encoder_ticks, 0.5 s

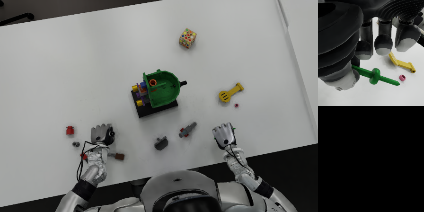R joints 46 -61 5 -54 -81 20 36, 176 -220 49, 10 -34 -93, -96 -27 0, 7, tips -6 -87 129, -8 -108 128, 2 -77 89, 16 -82 84, 33 -86 75. L joints 1 74 -35 -31 11 38 -7, 258 212 23, 1 -26 -97, 100 8 -2, 17, tips -4 80 132, -6 111 131, 3 80 84, 18 83 80, 32 84 73. Camera 136 38 864, 24 -4 -97, -17 -99 0
2576,1355,2102,1434,1131,2272,2455,7,-6,-87,129,-8,-108,128,2,-77,89,16,-82,84,33,-86,75,2060,2891,1655,1700,2179,2480,1971,17,-4,80,132,-6,111,131,3,80,84,18,83,80,32,84,73

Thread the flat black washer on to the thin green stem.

2576,1355,2102,1434,1131,2272,2455,0,-6,-87,129,-8,-108,129,2,-77,89,16,-82,84,33,-86,75,2067,2948,1720,1638,2122,2504,1940,4,-4,80,132,-6,111,131,3,80,84,18,83,80,32,84,73
